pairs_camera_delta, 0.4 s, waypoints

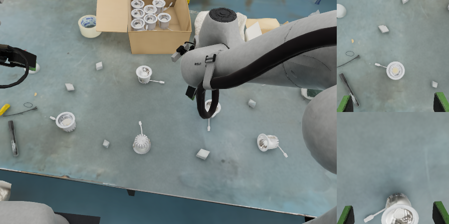R 110 -83 898, -7 46 88, 58 -70 41, 86. L -359 -111 566, -2 4 100, 100 9 2, 85. Camera 848, 7 -49 -87

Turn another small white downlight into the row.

R: position x=-112 y=-60 z=+34 rotation rx=+0.4 ry=-14.3 rz=-27.1 grip=-1
